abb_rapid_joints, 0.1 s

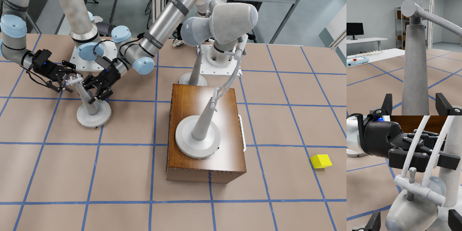R joints 22 -90 141 -81 -58 -160, 296 -364 101, 24 87 -42, 95 -29 -6, 88. L joints -144 -124 -98 -146 -104 178, 401 -297 140, 76 -63 -14, -64 -77 -1, 60. Camera 869 26 825, -50 6 -87, 1 100 7
T_ROB_R: MoveAbsJ [22.0,-90.1,141.1,-80.5,-57.6,-159.8], vmax, fine, tool0;
T_ROB_R: g_MoveTo 88.0;
T_ROB_L: MoveAbsJ [-144.4,-124.1,-97.9,-145.8,-104.3,178.2], vmax, fine, tool0;
T_ROB_L: g_MoveTo 60.2;

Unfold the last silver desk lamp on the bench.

T_ROB_R: MoveAbsJ [22.4,-90.1,141.5,-81.0,-57.4,-159.7], vmax, fine, tool0;
T_ROB_R: g_MoveTo 87.8;
T_ROB_L: MoveAbsJ [-144.3,-124.3,-97.4,-146.2,-104.2,178.2], vmax, fine, tool0;
T_ROB_L: g_MoveTo 60.9;
